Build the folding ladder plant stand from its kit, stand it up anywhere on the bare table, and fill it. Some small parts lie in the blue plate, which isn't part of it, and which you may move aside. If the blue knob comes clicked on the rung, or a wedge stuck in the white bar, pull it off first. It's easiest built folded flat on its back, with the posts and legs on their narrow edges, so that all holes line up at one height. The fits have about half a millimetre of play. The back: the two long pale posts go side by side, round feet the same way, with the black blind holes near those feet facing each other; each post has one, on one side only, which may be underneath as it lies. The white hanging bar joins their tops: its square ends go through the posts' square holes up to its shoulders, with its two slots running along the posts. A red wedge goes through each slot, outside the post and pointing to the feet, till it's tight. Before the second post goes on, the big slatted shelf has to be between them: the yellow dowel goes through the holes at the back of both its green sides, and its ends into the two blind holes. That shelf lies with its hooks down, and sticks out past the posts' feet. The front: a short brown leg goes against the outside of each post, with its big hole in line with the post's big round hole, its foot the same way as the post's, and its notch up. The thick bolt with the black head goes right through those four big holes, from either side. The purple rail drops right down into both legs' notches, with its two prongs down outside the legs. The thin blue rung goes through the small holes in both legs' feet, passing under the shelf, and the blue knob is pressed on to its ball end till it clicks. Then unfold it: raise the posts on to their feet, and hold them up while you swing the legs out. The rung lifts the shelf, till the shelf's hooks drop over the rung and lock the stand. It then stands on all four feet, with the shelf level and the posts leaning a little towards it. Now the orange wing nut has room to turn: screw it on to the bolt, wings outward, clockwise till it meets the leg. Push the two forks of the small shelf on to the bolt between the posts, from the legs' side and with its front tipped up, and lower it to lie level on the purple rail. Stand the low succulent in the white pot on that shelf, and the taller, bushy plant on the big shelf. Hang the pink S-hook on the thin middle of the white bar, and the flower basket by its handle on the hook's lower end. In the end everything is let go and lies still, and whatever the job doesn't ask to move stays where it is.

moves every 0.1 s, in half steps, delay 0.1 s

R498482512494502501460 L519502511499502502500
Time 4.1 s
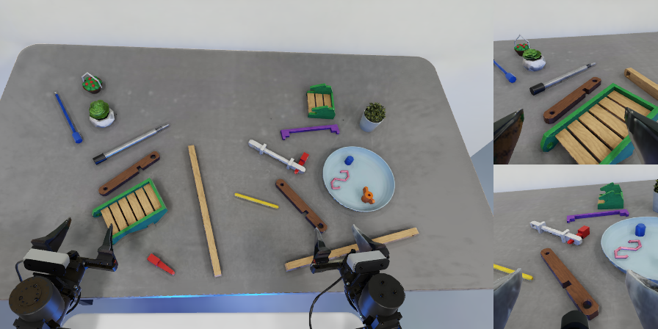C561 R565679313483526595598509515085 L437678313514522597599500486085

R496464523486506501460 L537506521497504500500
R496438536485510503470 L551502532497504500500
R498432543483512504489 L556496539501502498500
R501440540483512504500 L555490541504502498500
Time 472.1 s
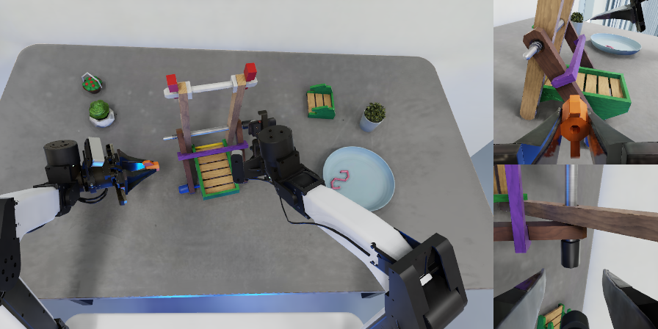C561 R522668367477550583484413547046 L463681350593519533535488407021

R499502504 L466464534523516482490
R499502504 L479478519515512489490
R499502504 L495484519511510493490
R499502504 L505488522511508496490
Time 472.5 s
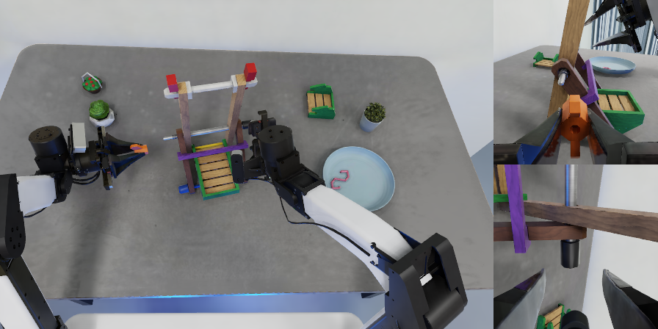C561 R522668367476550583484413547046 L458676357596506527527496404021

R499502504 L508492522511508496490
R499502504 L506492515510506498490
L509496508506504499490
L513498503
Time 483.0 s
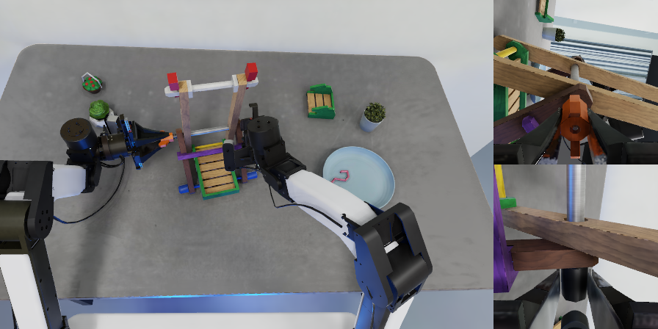C561 R518676378478550584485413548021 L472672364597499523493403524021

L507504504371498467490
L506504502371498467490
L506506502369498469490
L506506502369498469490
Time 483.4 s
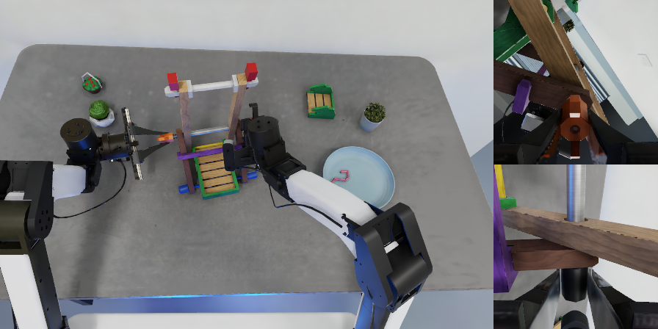C561 R518676378478550584485413548021 L472671365597498524478450584021

L507506501413498479490
L507506501456498490490
L504506501487498497490
L504506501493498499490
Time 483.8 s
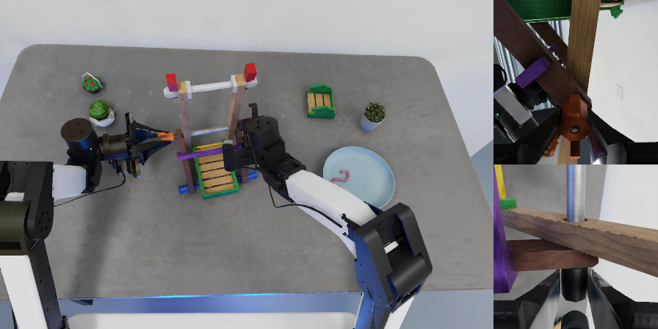C561 R518676378478550584485413547021 L472672366597499525475494597021

L504506501
L504506501
L504506501
L504506501
L504504501
L504504501
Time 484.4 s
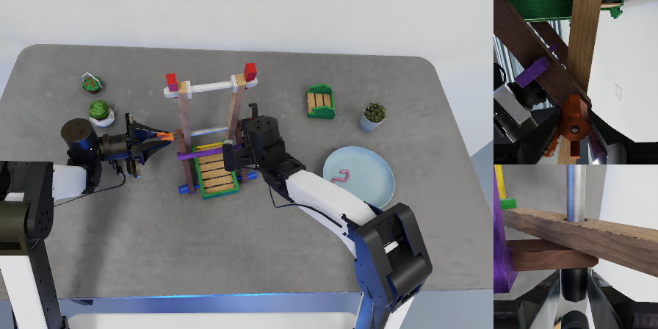C561 R518676378478550584485413547021 L472672366597499525475495597021

L504504501
L504504501
L504504501
L504504501
L503504500
L502504501
L503504500
L503504500
L503504500
L504504501515500504490
L506504502532500509490
L507504501568500518490
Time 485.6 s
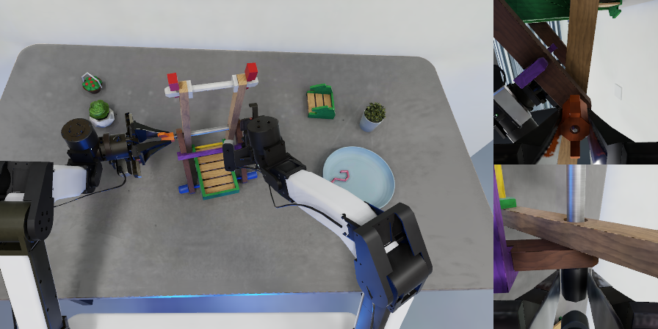C561 R518676378478550584485413547021 L472672366597499526474490596021

L506504502599500525490
L506504502616500529490
L504504501622500532490
L504504501622500532490
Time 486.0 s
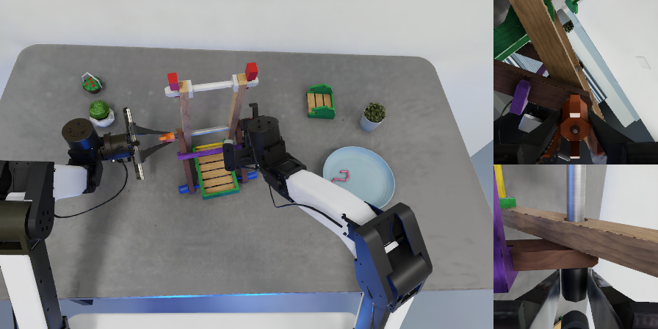C561 R518676378478550584485413547021 L473672365597499525480436574021

L503504503622500532490
L503502503622500532490
L502502501625500532490
L503502503599500525490
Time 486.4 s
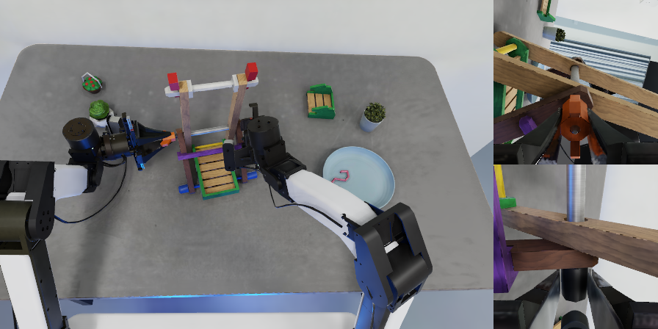C561 R518676378478550584485413547021 L473672364597499523496401512021

L506502502573500519490
L505500504583500520490
L505500504604500525490
L504502501621500530490
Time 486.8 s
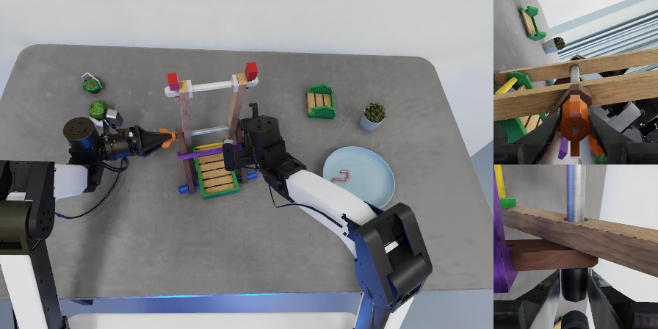C561 R518676378478550584485413547021 L473673364597500523509409461021

L504502501625498532490
L503500503626500533490
L503500503625500532490
L503500500625500532490
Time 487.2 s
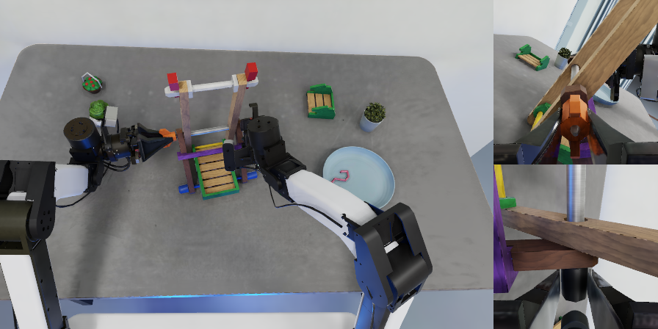C561 R518676378478550584485413547021 L474675365597501523522462410021

L503498500625500532490
L501500498625500532490
L501500498625502532490
L501498498583502522490
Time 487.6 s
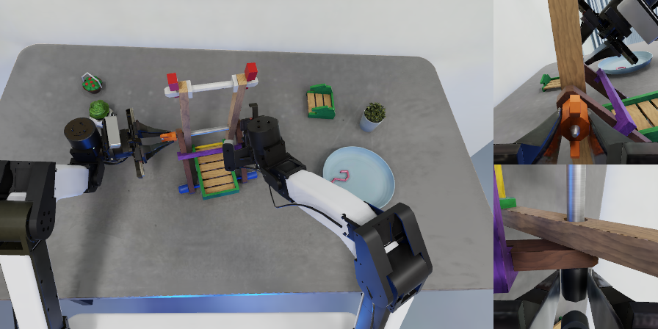C561 R518676378478550584485413547021 L474675366597502525523537410021

L501500498539502512490
L500500497510502503490
hold
hold
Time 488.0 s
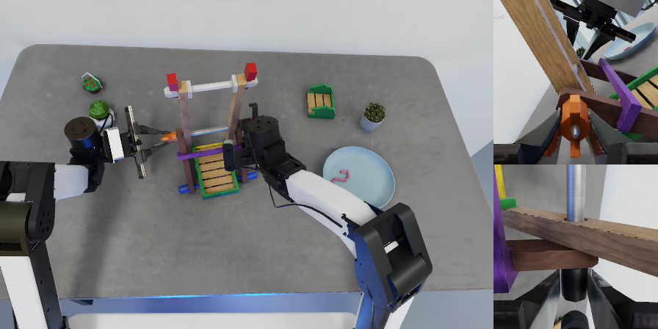C561 R518676378478550584485413547021 L474675367597502525519560423021

hold
L500500497545502512508
L500500497590502523500
L500500497618502531500
L500500497626502533500
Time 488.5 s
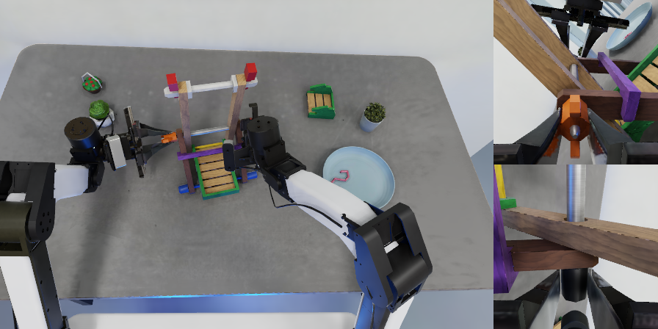C561 R518676378478550584485413547021 L473675367597502526513583446021

L500500497583502522500
L500500497539502509500
L500502497509502502500
hold
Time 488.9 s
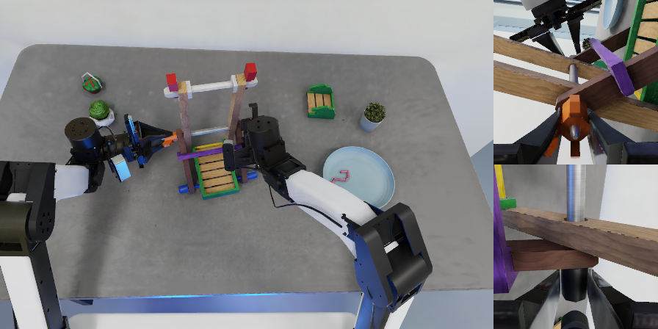C561 R518676378478550584485413547021 L473674368596502527502599488021

hold
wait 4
L500500497515502504500
L500500497532502509500
L500500497558502515500
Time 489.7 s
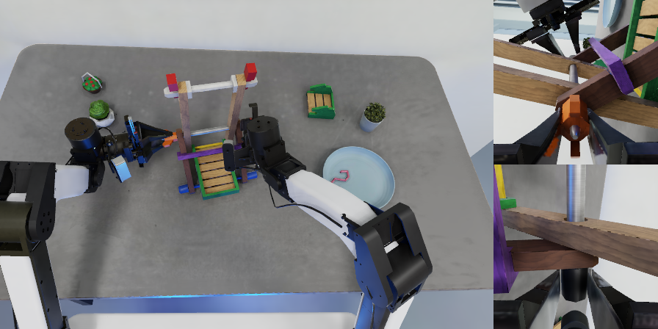C561 R518676378478550584485413547021 L473674368596502527500600494021

L500500497577502520500
L500500497590500523500
L500502497592500525500
L498502499560500516500
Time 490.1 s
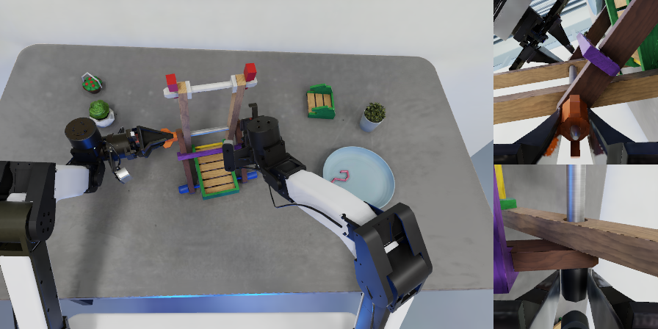C561 R518676378478550584485413547021 L474673368596501527488591539021

L498502499528500507500
L498502499507500501500
hold
hold
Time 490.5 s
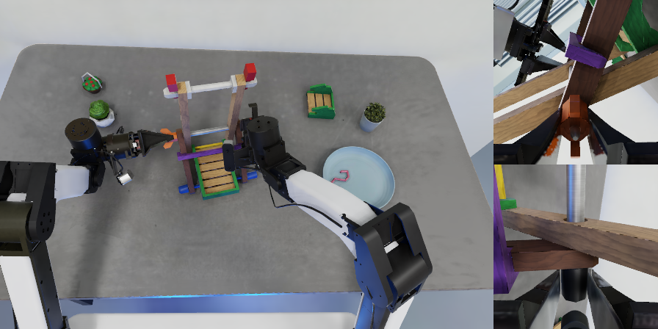C561 R518676378478550584485413547021 L474673368596500527484581556021

hold
hold
L500502500515502504500
L500502500531502510500
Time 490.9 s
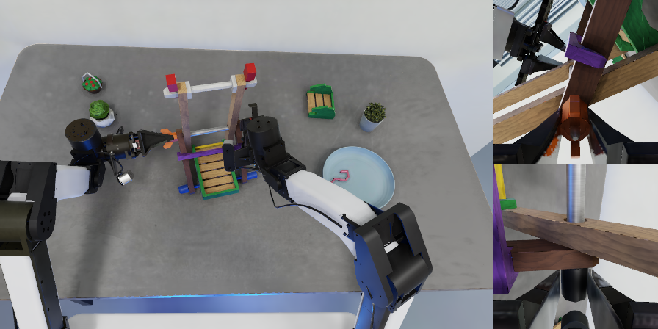C561 R518676378478550584485413547021 L474673368596500527484580557021

L500502500561500517500
L500502500586500522500
L500502500599500525500
L500502500603500526500
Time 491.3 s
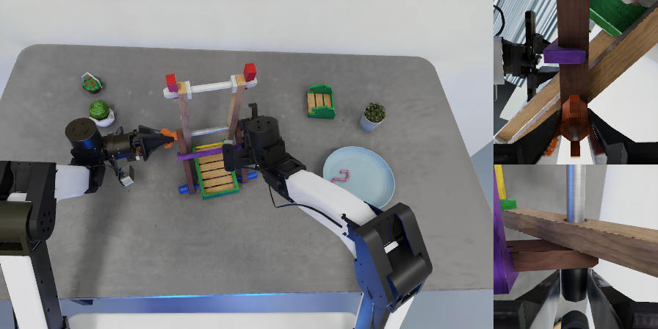C561 R518676378478550584485413547021 L474672367596500526477551583021

L500502500568500518500
L499502502532500509500
L499502502510500503500
hold
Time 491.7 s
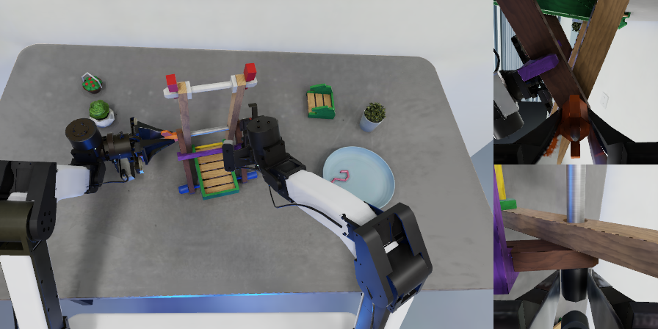C561 R518676378478550584485413547021 L474672367597499526474516595021

hold
hold
hold
hold
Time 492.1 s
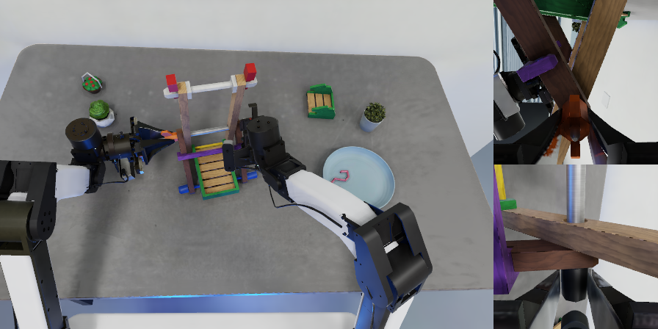C561 R518676378478550584485413547021 L474672367597499526475514596021

L499502502500498500535
L499502502498498499535
R507500504 L496492502506498499523
R513500506501506498490 L493482505510498501505
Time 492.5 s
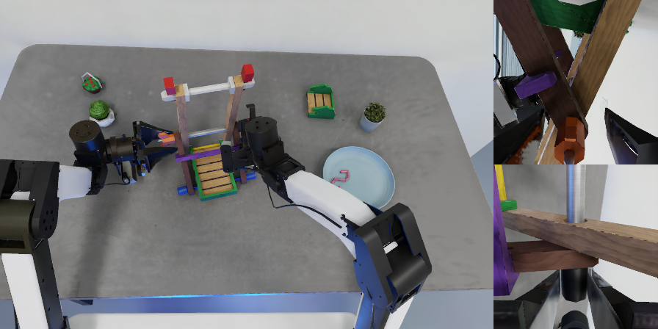C561 R516676377476550583484413547021 L475675366597501525475519595053

R513500506 L495482503510498501500
R513500506 L493480505508498499500
R513500506 L493478505510498501500
R513500506 L493478505468498489500
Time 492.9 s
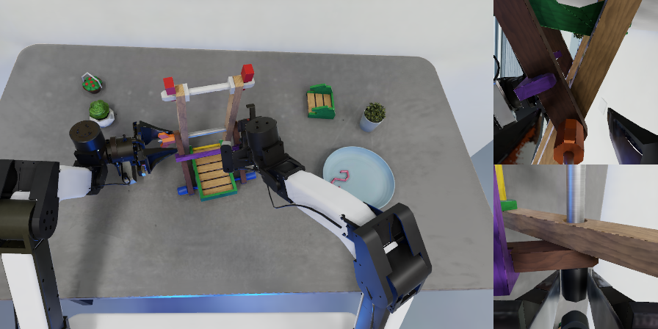C561 R516676377476550583484413547021 L475675366597501525475520595055

R513500506 L493478505423498477500
R513500506 L493478505395498470500
R512500505 L495480503388498469500
R512500505 L495480503386498467500
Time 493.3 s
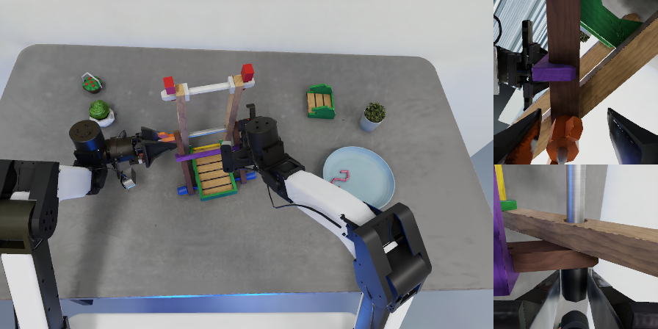C561 R516676377476550583485413547021 L475676367597502526481572566055

R510500503 L495480503384498468500
R510500503 L495478503384498468500
R510500503 L495480503384498468500
R510500503 L494480508382496469500
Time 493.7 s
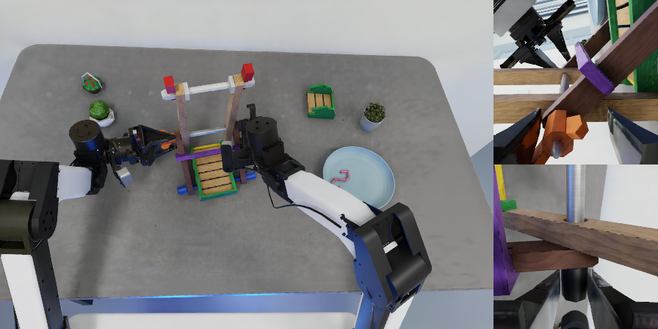C561 R516676377476550583485413547021 L475677366597503524496600508055

R509500502 L492482509381494468500
R506500502 L492484509379494470500
R506500502 L492484506381496468500
R504500501 L493484505381498468500
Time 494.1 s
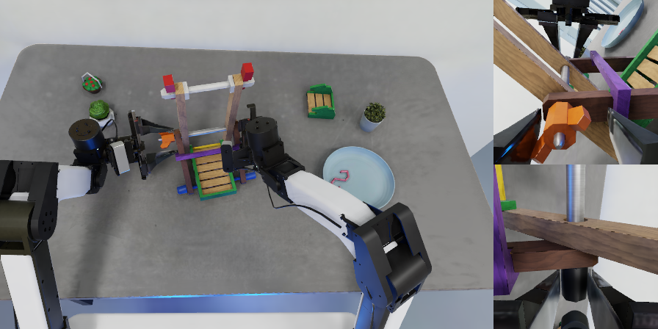C561 R516676377476549584485413547021 L475677366597503524513576437056

R504500501 L493482505382498466500
R506500502 L493480505384498468500
R506500502 L495480503384498468500
R504500501 L493480505427498478495
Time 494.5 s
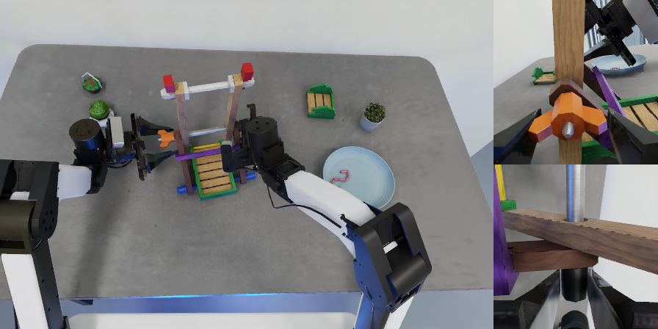C561 R516676377476549584485413547021 L475678365597503523523507403056

R504500501 L493480505472498490495
R506500502 L493480505501498496495
R506500502 L493478505508498499495
R506500502 L493480505510498501495
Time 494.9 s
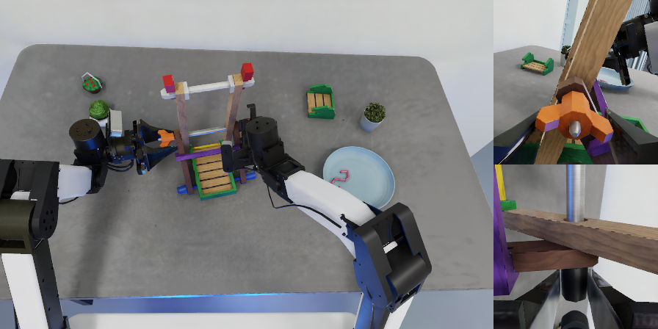C561 R516676377476549584485413547021 L475678365597503523523480405050

R506500502 L493480505510498501495
R506500502 L493478505511498499495
R504500501 L493478505511498499495
R504500501 L493478505513498500495
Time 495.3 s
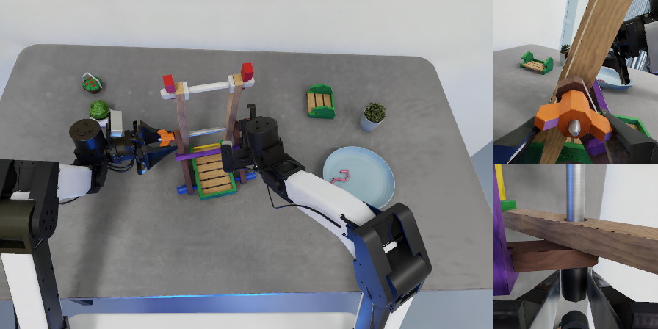C561 R516676377476550584485413547021 L475678364597503523523480405043

R504500501 L493480505511498499495
R504500501 L492480506511498499495
R504500501 L491480508511496499495
R504500501 L491480508510496501495
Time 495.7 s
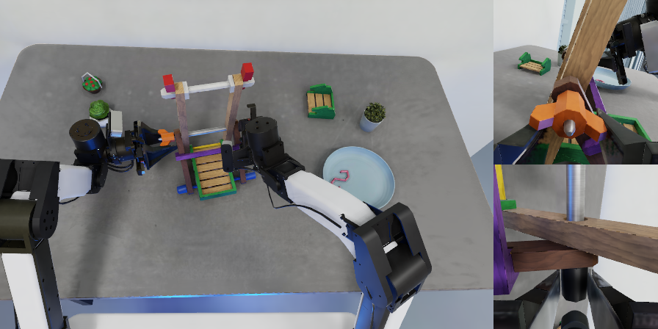C561 R516676377477550584485413547021 L476678364598503521521480404036

L491480511510496501495
L491480511510496501495
L490480512511494499495
L490480512511494499495
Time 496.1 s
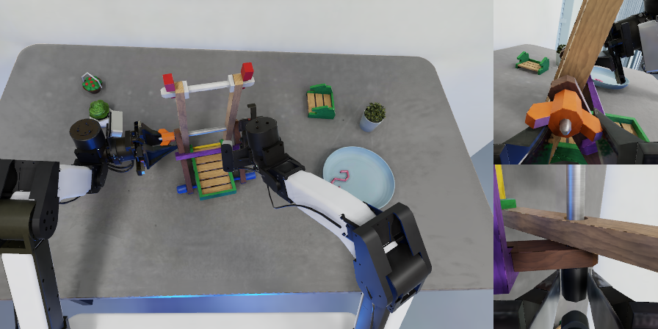C561 R517676377477550584486413547021 L476678363598503521521479404031

L490480512513494500495
L490480512510494501508
L491480511510494501500
L491480511510494501500
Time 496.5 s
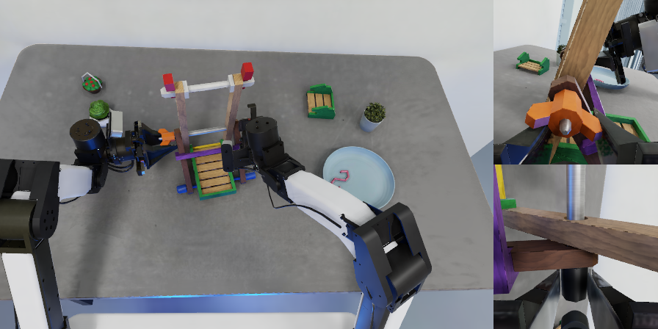C561 R517676377477550584486413547021 L476678364598503521521480404031

L491480511511494499500
L490480512511494499500
L491478511511494499500
L489478509510494501500
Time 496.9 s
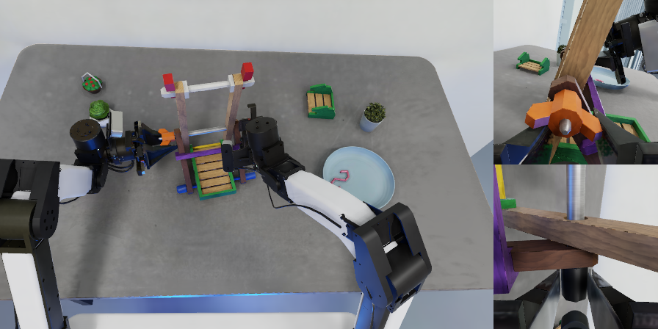C561 R517676377477550584485413547021 L476678364598503521521480404031

L488478511510494501500
L489480509510494501500
L489480509513496500500
L490480512513496500500
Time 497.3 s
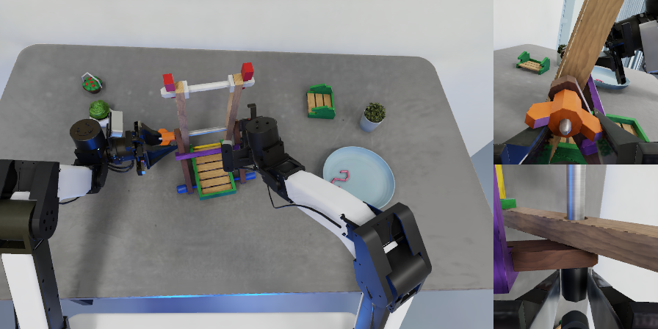C561 R517676377477550584485413547021 L476678364598503521521479405031

L489480509511496499500
L489478509511496499500
L488478511511494499500
L488480511513494500500
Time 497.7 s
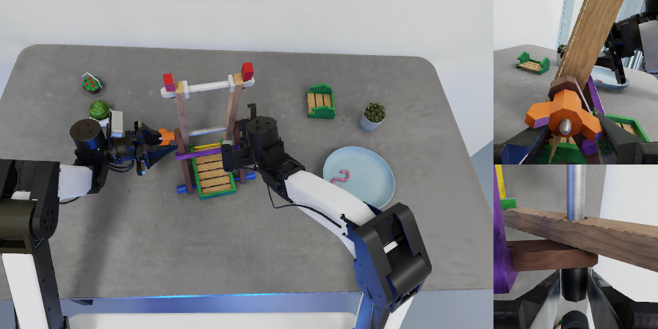C561 R517676377477550584485413547021 L476678364598503521521479404031

L489480509513494500500
L489480509527496505500
L491480511543496508500
L491480511569496514500
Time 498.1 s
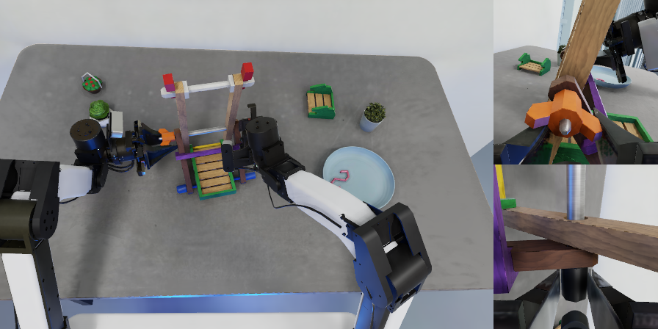C561 R517676377477550584485413547021 L476678364598503521521485404031

L489478509587496518500
L491476508597498521500
L491476505601500522500
L492476501571500515500
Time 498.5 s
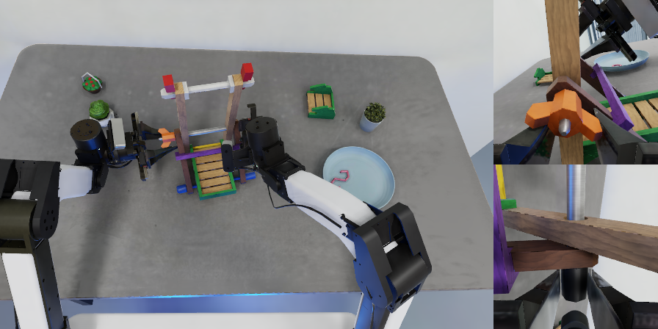C561 R517676377477550584485413547021 L475679366597504524522529407031

L493474499540502508500
L493474496522504502500
L494474495516504500500
L494474495514504499500
